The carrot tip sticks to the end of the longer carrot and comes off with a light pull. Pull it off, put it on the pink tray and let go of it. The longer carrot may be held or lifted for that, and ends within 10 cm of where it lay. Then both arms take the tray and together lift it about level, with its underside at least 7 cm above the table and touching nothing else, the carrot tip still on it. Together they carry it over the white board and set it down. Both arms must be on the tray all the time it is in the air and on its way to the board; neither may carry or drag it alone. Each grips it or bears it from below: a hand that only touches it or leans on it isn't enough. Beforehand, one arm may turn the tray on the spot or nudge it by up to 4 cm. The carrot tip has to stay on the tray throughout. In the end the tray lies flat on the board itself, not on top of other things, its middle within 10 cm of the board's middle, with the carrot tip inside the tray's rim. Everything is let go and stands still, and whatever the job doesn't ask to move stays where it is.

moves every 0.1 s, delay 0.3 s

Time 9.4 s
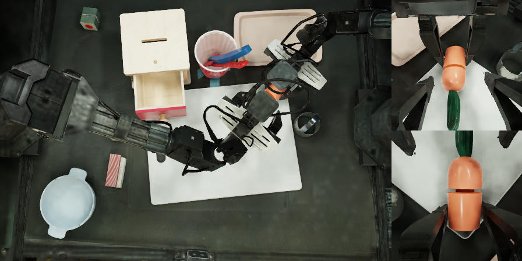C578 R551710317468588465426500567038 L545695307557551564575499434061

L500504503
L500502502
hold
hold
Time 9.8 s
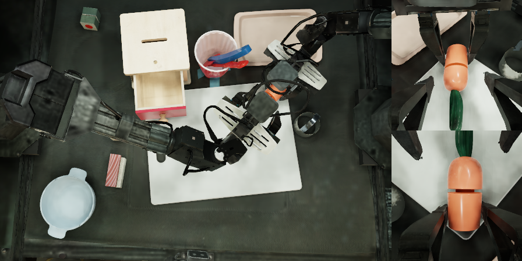C578 R551710317468588464426501567038 L545696307556552564575501434061

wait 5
L502505502501501500500
L504509505
L506518509500503500500
L508523513499503500500
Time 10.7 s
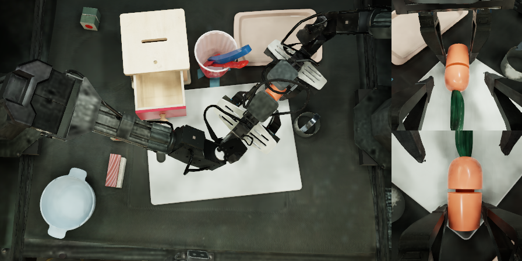C578 R551710317468587463426501567038 L545697308556552565575501434061

L507525514
L505526513500502500500
L504518507
L503512503
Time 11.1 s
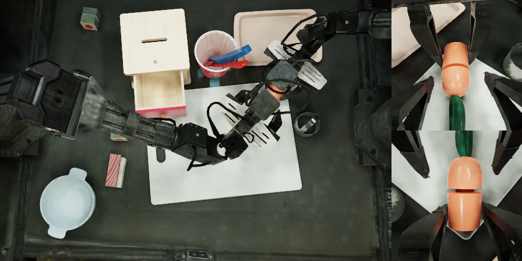C578 R551710317468587463426501567038 L547703311558552563572502431061

L501507501500500500460
L501503501499499500460
L500500501499499499460
L500500501500499499466
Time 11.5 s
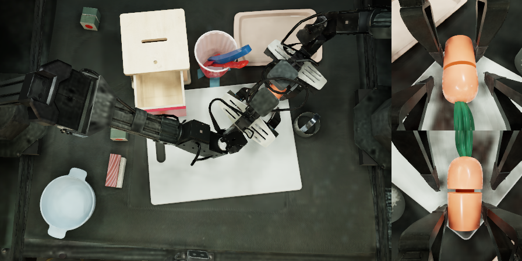C578 R551710317468587463426501567038 L548709313559552562571502430055

L500500501500499499466
L500499501500499499466
R505499506 L500499501
R512499512 L500497501
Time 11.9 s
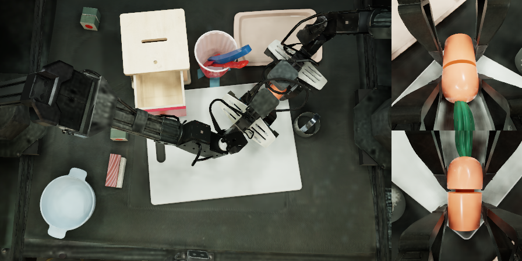C578 R552710317468587463426501567038 L549710313559552562571502430035

R519497519
R525496524 L498501499
R523492522 L497502497
R516487516 L499502496
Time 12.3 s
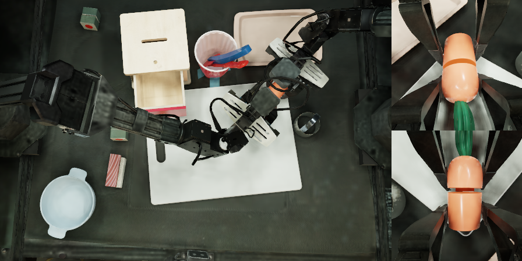C578 R553710319467587463426501567038 L549709314559551562572502430035

R508483511 L499502497500501501521
R503481511 L499502497500501501521
R500481511 L499500497500501501518
R499482510 L499498497
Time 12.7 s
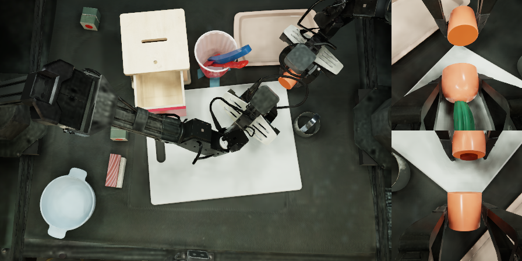C578 R560707325468587463426502567038 L549709315559551563572501431036

R498483510 L495485493
R497485510 L492474489
R497489509 L494469488
R497492508 L495470489
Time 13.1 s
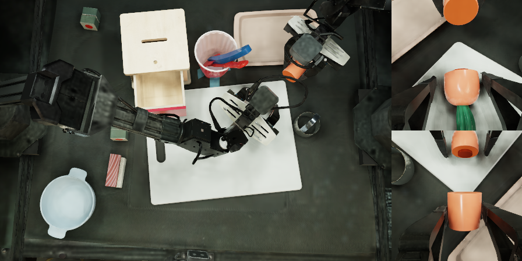C578 R561701327468587463425502567038 L548710314558552563572502431055

R497493507 L495473491
R497495507 L495475493
R498495506 L496478493
R498496506 L497481495
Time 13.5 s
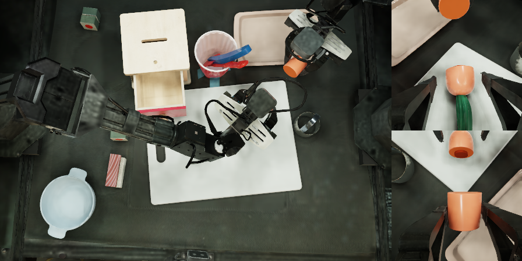C578 R561697329469587462425502566038 L545703311558552562572503431055

R498496506 L497483496
R498496505 L498483496
R497496505 L498483495
R497496505 L498484495
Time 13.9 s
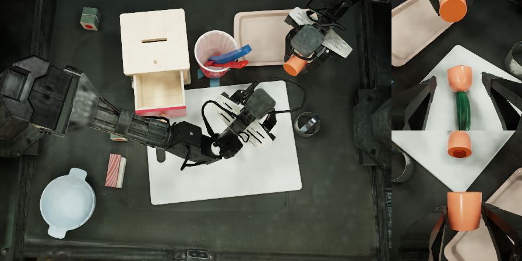C578 R561697329469587462425502566038 L544699309558552563572502431055

R497497505 L498486495
R498498505 L499489497
R498498504 L500491498
R498498505 L501492499
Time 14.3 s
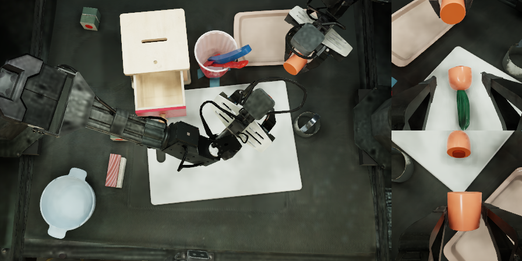C578 R561696330469587462425502566038 L543696308558552563572502431055

R498499503 L501491499
R499500502 L501491499
L501493499
L501497499
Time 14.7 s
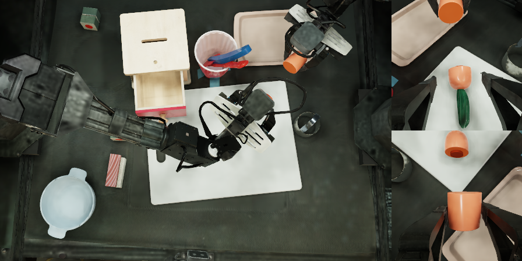C578 R560695330468587463426501567038 L542695308558552563572502431055

hold
hold
hold
R499501504500502499490 L503488499499500500500
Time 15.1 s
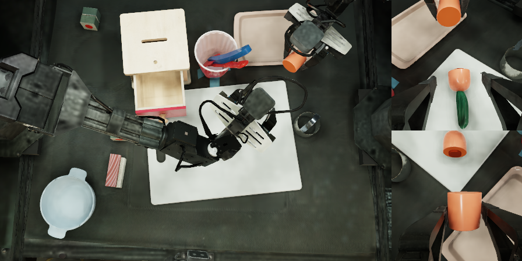C578 R560695331468587463426501567038 L543693308559552562572502431055

R498501508500504499490 L505476499497499500500
R498501511500507500490 L506464501494497499500
R498501512500509500490 L507457504491495498500
R497501511500510500490 L507456507489494499500
R498500507500507500490 L506468508492495499500
R498500507500507500490 L503469515492495499494
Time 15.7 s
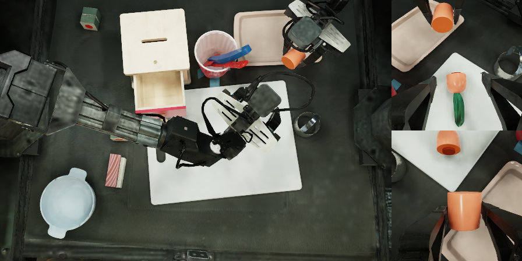C578 R559695333466588465430501571038 L544686306558555561572501431055

R498501509500508501490 L500468520491495499494
R497501511501510501490 L500460524489494499500
R498501508500507500490 L500470520492495499500
R499502506500507500490 L496476524492495499500
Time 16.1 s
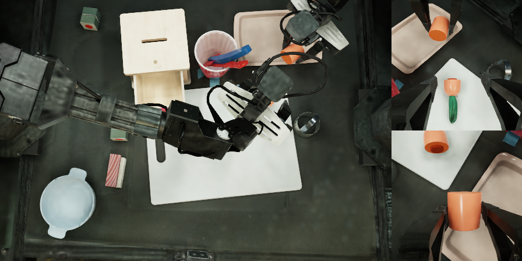C578 R559696336463588469437502578038 L545675307555561557575495434051

R498502507500508500490 L491478529491495499500
R498502510500510500490 L488474536490494499500
R499502506500507500490 L491481530493495499500
R500503506499507500490 L488489530492495499493
